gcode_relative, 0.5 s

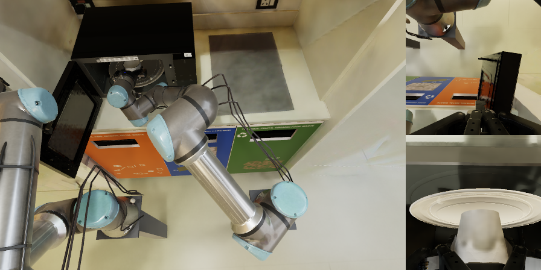R 670 279 130, 91 1 -42, -2 100 0, 76. L 248 476 289, 8 0 -100, -2 100 0, 0. Camera -131 -36 921, 47 -1 -88, -4 -100 -2

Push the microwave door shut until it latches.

T1 G91 G1 X-100.7 Y-48.3 Z1.2 A0.0 B0.0 C0.0 S36.4
T2 G91 G1 X-0.2 Y2.6 Z10.8 A0.0 B0.0 C0.0 S0.0
